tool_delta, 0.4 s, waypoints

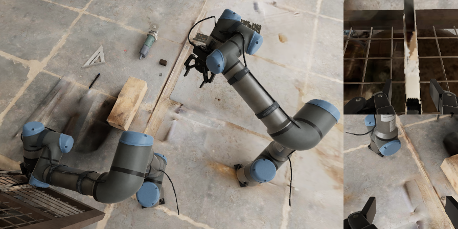R 97 781 473, -44 75 -50, -75 0 66, 88. L -654 979 38, -26 70 -67, 93 -1 -36, 52. Camera 1269, 0 93 37, 100 0 0

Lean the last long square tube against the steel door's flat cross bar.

R500500500500500500500 L499499478500500500536
